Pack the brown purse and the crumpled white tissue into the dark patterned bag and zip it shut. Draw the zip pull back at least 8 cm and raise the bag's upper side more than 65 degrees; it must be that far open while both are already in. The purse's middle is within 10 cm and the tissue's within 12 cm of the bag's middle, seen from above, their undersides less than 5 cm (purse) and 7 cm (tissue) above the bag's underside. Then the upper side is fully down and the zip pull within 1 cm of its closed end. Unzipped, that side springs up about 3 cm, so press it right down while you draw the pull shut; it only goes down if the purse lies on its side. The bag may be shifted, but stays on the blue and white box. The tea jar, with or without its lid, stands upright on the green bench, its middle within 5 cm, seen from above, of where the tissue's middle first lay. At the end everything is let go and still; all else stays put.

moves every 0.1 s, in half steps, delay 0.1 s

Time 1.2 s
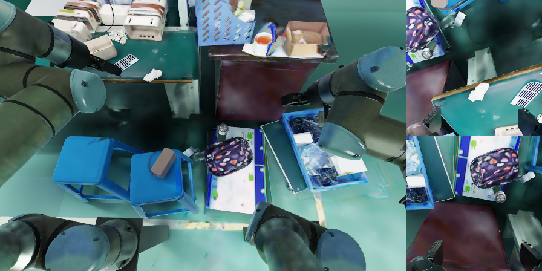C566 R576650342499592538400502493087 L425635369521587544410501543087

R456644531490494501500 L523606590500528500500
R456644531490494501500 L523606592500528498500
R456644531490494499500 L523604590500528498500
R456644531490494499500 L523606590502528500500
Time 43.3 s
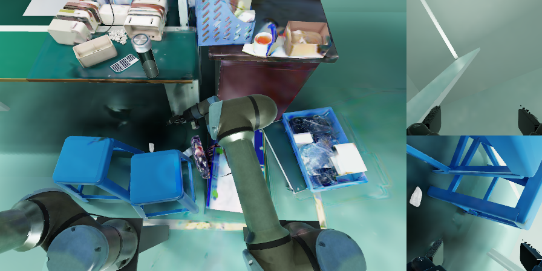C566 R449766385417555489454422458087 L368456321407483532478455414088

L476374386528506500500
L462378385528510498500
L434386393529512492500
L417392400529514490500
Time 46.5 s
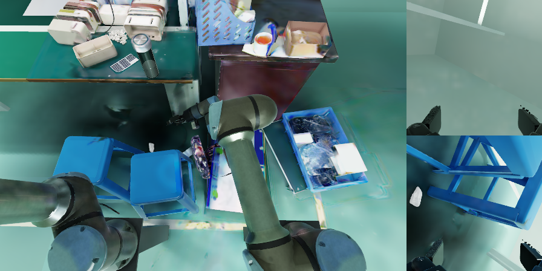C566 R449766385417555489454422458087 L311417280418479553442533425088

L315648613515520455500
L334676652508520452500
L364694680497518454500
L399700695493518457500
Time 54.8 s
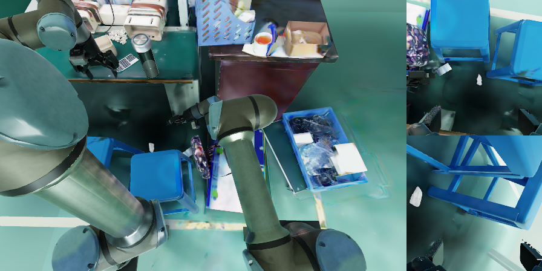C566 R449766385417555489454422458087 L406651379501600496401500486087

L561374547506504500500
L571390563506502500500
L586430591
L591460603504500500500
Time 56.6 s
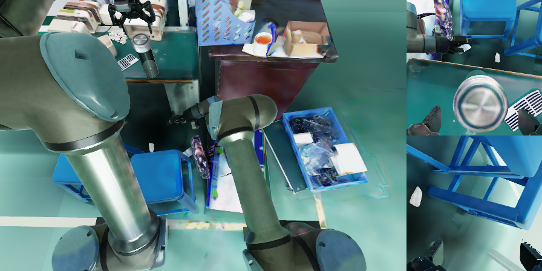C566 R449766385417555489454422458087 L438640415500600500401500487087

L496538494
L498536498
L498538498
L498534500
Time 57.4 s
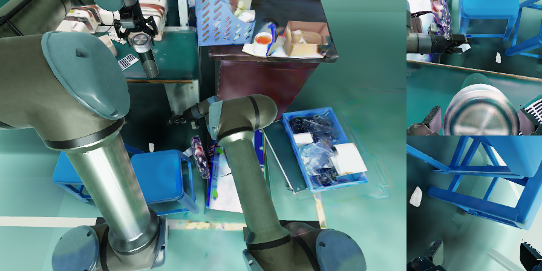C566 R449766385417555489454422458087 L437651415500600500401500487076

L500504500498500500460
L500504500498500500460
L500504500498500500460
L500496498
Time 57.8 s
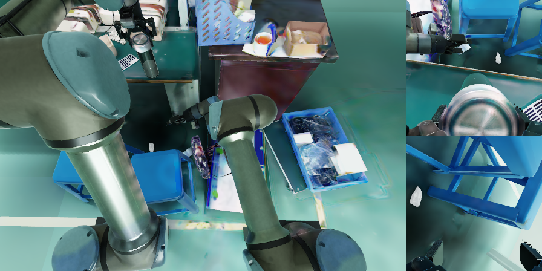C566 R449766385417555489454422458087 L437651415500600500401500487076

L500488498
L500480500
L500476502
L500482502
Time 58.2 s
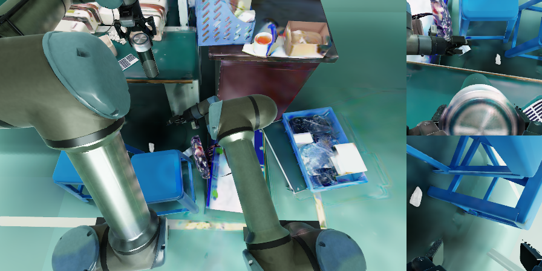C566 R449766385417555489454422458087 L437649414500600499401500487076

L500490500
L500492502
L500494502
L500494502
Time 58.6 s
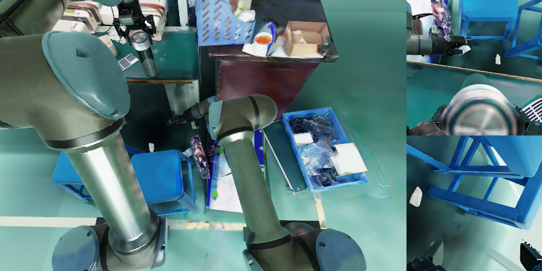C566 R449766385417555489454422458087 L437648414500600499401500487076

L500496500
L500496500
hold
hold
hold
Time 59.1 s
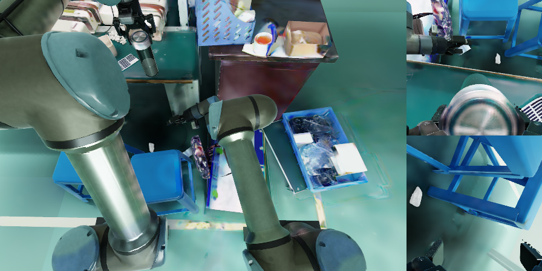C566 R449766385417555489454422458087 L437648415500600499401500487076

L483490487
L466482471
L436476441
L421478424
L407488401
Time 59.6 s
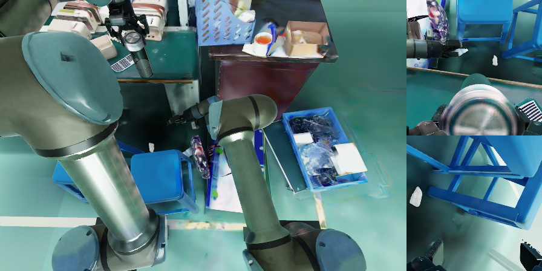C566 R449766385417555489454422458087 L428644406500600499401500487076

L406498393
L406526389
L409546397
L432592423500498502490
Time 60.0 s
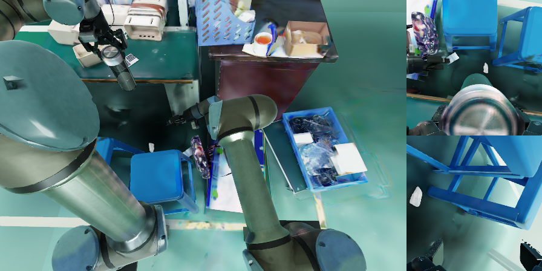C566 R449766385417555489454422458087 L411648387500600499401500487076

L450620446
L474646476500496504490
L481652485
L489654491500496504490
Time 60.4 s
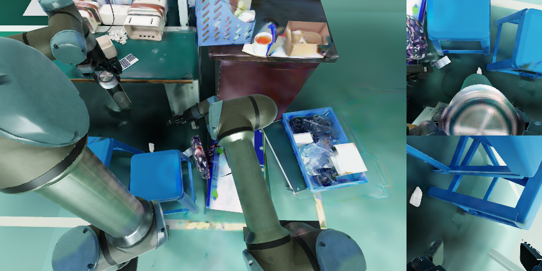C566 R449766385417555489454422458087 L404671380498600500401498485076

L489654491498496502490
L487652491498496504490
L486654493498496502490
L488654493498496504490
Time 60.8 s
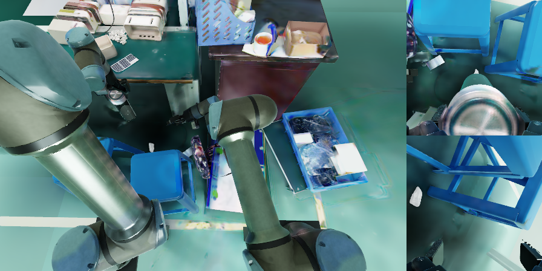C566 R449766385417555489454422458087 L402698379496600499401496483076

L490656495
L492656493498496504490
L494654494
L492654495498496504490
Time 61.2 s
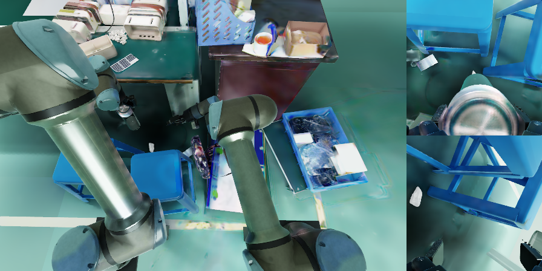C566 R449766385417555489454422458087 L400726378494600499402494481076

L494654498496498504490
L492654501496498506490
L496654500
L496654502498498504490
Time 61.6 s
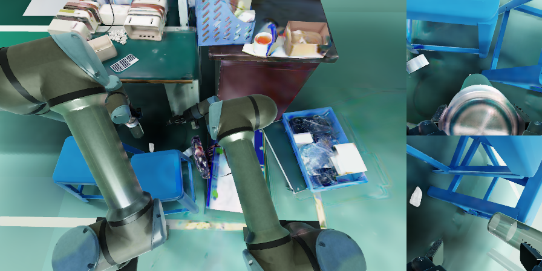C566 R449766385417555489454422458087 L399753378491600497402491480076

L498654502498496504490
L496654506496496506490
L495654508496498504490
L490648527498500504490
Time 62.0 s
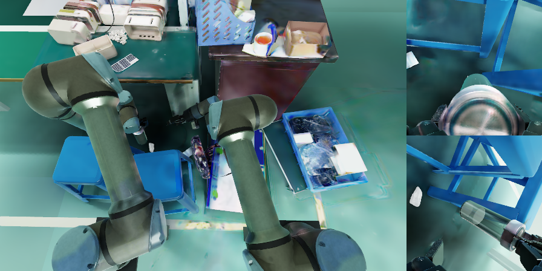C566 R449766385417555489454422458087 L398781379489599495403488478076

L489644543500500504490
L483634569502498506490
L482626581
L477612599502500504490
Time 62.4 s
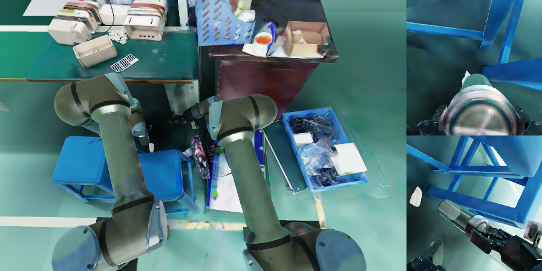C566 R449766385417555489454422458087 L395805391486599495404485477076

L478602605502500504490
L478600601504500504490
L481602593504500504490
L488604557
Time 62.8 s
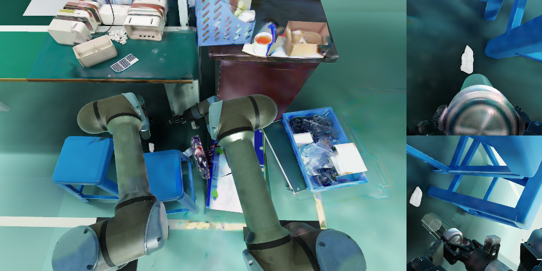C566 R449766385417555489454422458087 L391823410483599498404483477076

L496602532
L502590504
L502578500
L502560496
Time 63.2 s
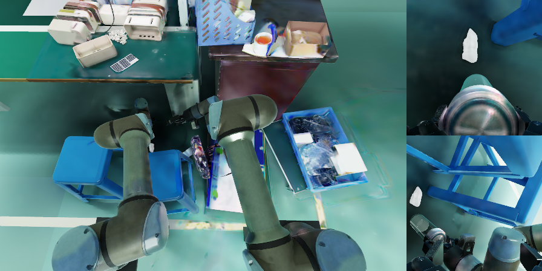C566 R449766385417555489454422458087 L390839414483598498404483477076

L502548496
L502528496
L502514496
L502504496
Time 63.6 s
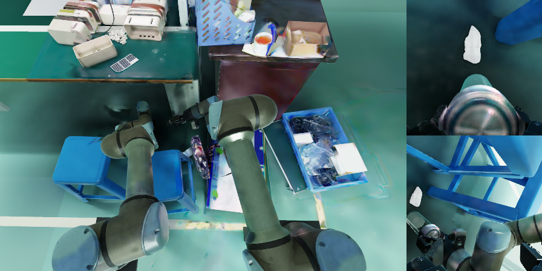C566 R449766385417555489454422458087 L390845415483598498404483477076

L502504496
L502504496
hold
L500502496
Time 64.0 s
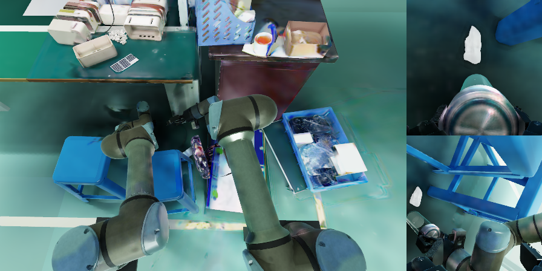C566 R449766385417555489454422458087 L390845414483598498404483477076

hold
hold
L498496506
L498496504
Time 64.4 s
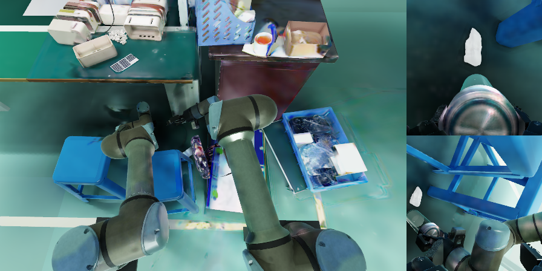C566 R449766385417555489454422458087 L390845414483598498404483477076

hold
hold
hold
hold
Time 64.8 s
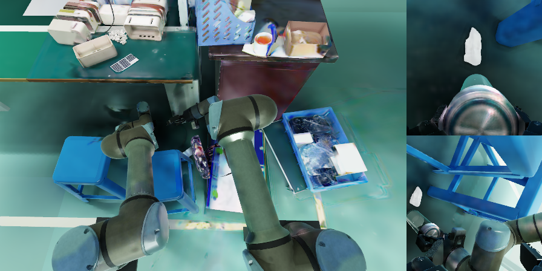C566 R449766385417555489454422458087 L390845414483598498404483477076

L503500488
L508500477
L512500467
L510500469
L510500471
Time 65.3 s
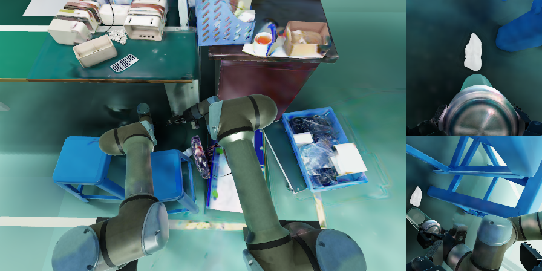C566 R449766385417555489454422458087 L391845409483598498404483477076

L510500471498500500490
L510500471
L510500471
L510502471
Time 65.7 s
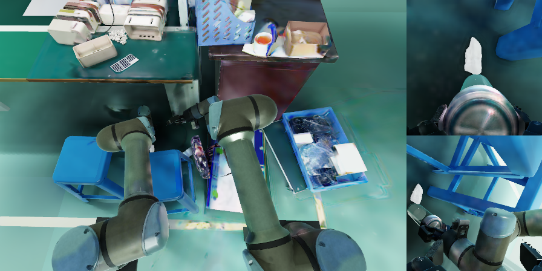C566 R449766385417555489454422458087 L393845404483598497404482478076

L510500473498500500490
L510502473
L508500475
L507500482
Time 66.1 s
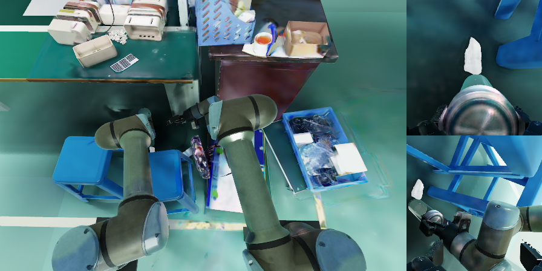C566 R449766385417555489454422458087 L395845399483598496404482478076

L503500492
hold
hold
L502502496
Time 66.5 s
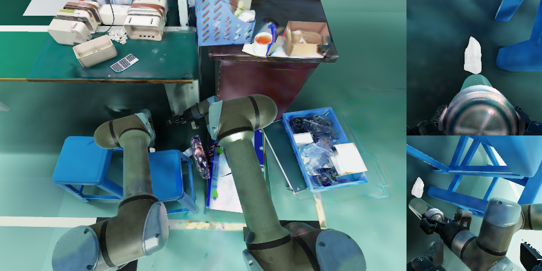C566 R449766385417555489454422458087 L395845399483598497404482478076

L502502496
L502502496
hold
hold
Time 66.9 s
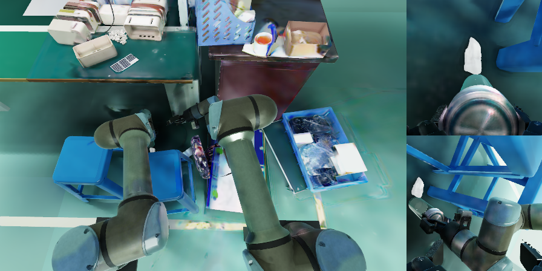C566 R449766385417555489454422458087 L395845398483598496404482478076

R507496488506492494460
R514492475513482489460
R527482454522466480460
R532476442528456474460
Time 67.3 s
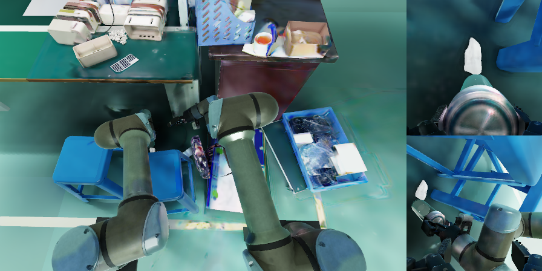C566 R452765381422560485454428448056 L395845398483598496404482478076

R539470431532448468460
R542470427534444468460
R544468423535442466464
R544470423537442467480
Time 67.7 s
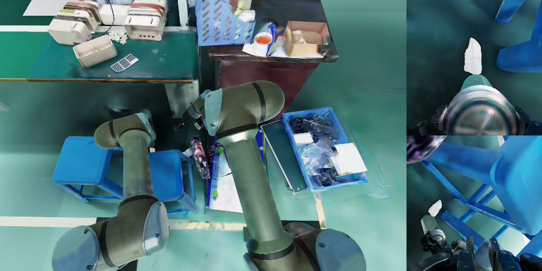C566 R459760368443578476465450421007 L395845398483598496404482478076

R544470423537442467493
R546470427537442467500
R546480427535442466500
R546492427537442467500
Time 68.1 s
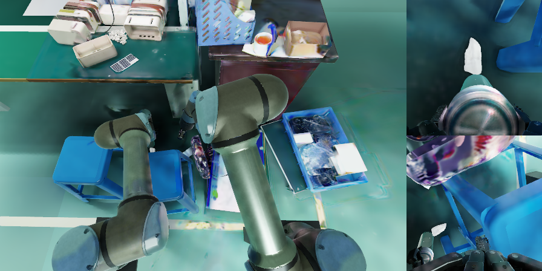C566 R468755354470593480489475404000 L395845398483598496404482478076

R546524427537442467500
R547548429537442467500
R542580443528452472500
R540600451522462478500
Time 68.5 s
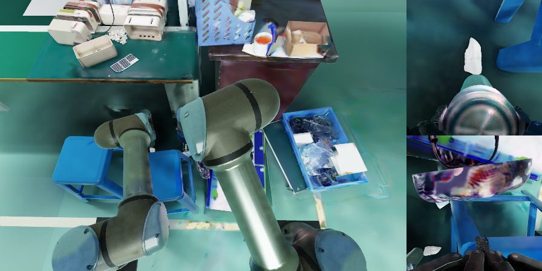C566 R476762342495600495522496402000 L395845398483598496404482478076

R548592479511482489500
R560572498504492494500
R579536520
R587514522
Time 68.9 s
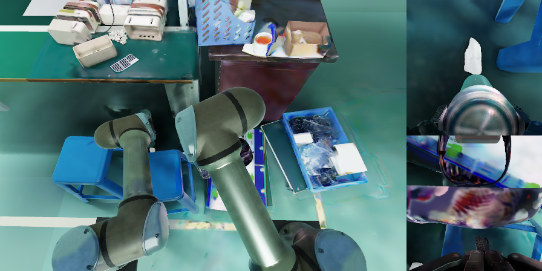C566 R485776341500600500530500405000 L395845398483598496404482478076

R602500530
R610498536
R621504539
R627508542
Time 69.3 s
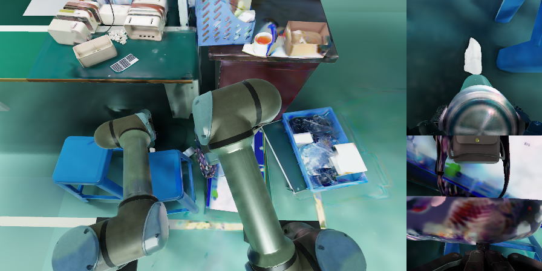C566 R505776346500600499530499405000 L395845398483598496404482478076

R629522542
R630536538
R624554533
R618564533
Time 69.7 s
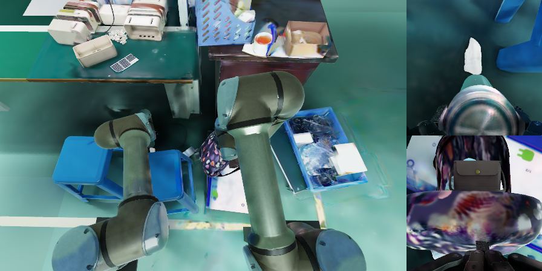C566 R528781354500600500530500404000 L395845398483598496404482478076

R606582528
R598592525
R587606520
R577612520
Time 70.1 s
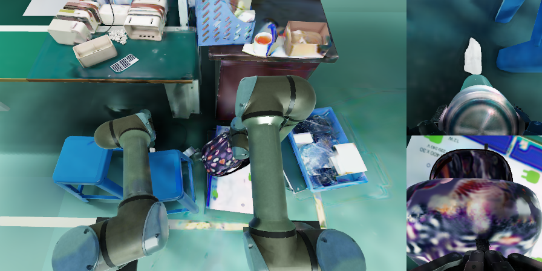C566 R546797359500600500530500404000 L395845398483598496404482478076

R557614512
R542610507
R528594502
R524580502
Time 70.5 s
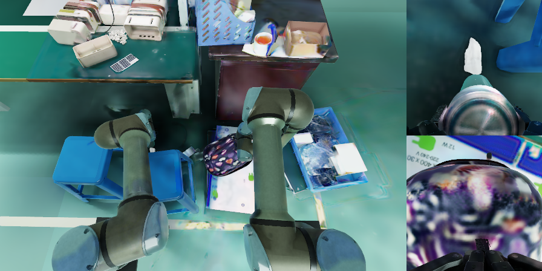C566 R555817361500600500530500404000 L395845398483598496404482478076

R518560503
R516548501
R502504498
R492468497
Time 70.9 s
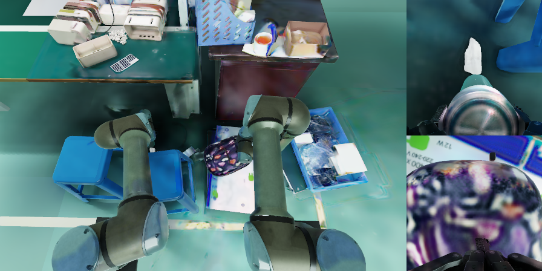C566 R558825362500600500530500404000 L395845398483598496404482478076

R458434501
R435424509
R395458514
R372494519
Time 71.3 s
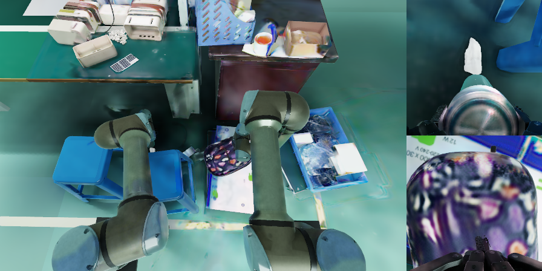C566 R547813362500600500530499404000 L395845398483598496404482478076

R354526521
R356528515
R356528515
R356528515
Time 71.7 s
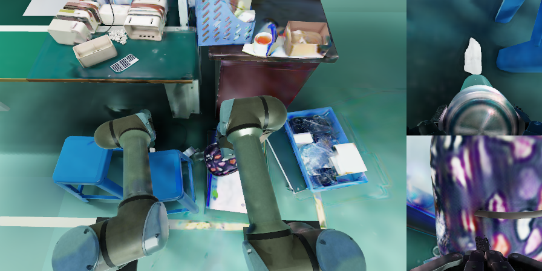C566 R521818367500600500530500404000 L395845398483598496404482478076

R371526514
R385524514
R419518508
R442514504
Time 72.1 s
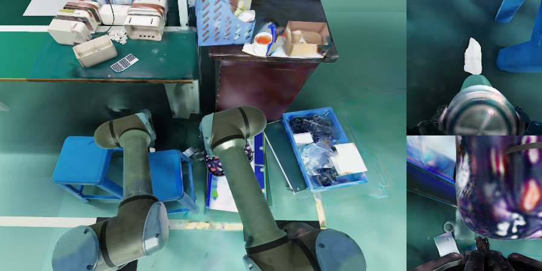C566 R499821370500600500530500405000 L395845398483598496404482478076

R474508500
R488506497
R502504496
R502504496
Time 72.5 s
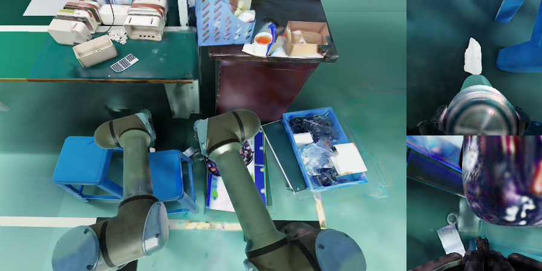C566 R496822370500600500530500405000 L395845398483598496404482478076

R502502498
R502504498
R502502498
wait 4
R496522500500506500500
R492544499500512500500
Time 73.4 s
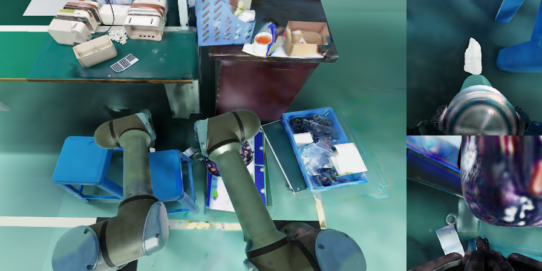C566 R496823370500600500529500404000 L395845398483598496404482478076

R486578497500520500500
R482594495500524500500
R482606495500526500500
R484604493500526500500
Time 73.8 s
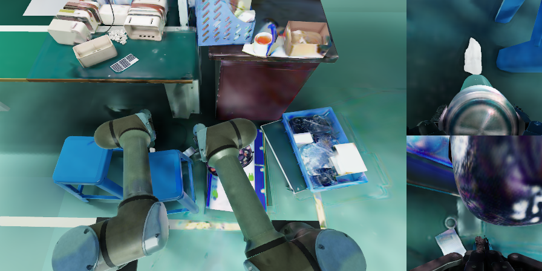C566 R493838370500600500515500401000 L395845398483598496404482478076

R490592493500516500500
R494580494500508500500
R498562496
R498552496
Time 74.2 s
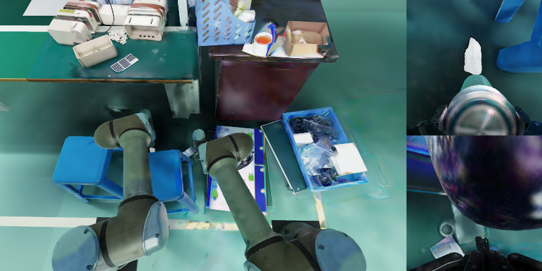C566 R492853369500600500507500400000 L395845398483598496404482478076

R512530495
R525514494
R539502493
R536496499
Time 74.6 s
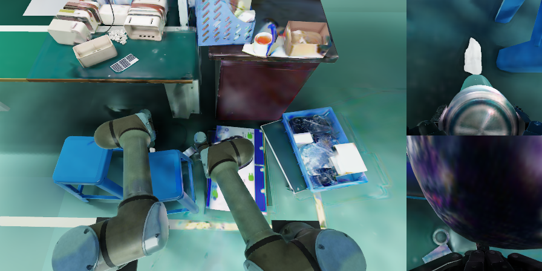C566 R496858368500600500507500400000 L395845398483598496404482478076

R538496501
R538498497
R540500497
R540500495
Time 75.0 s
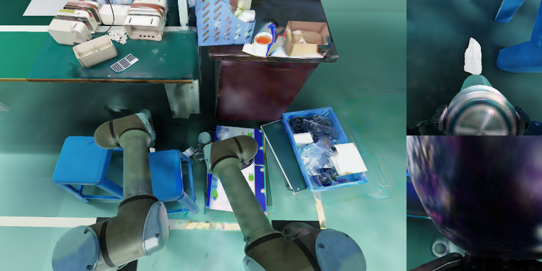C566 R502857367500600500508500400000 L395845398483598496404482478076

R542500495
R543502493
R543502493
R543502493
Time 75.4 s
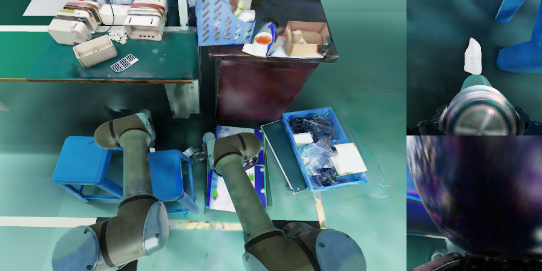C566 R509857367499600501508501400000 L395845398483598496404482478076

R500500500500500500500
R500500500
R474498502
R499504492
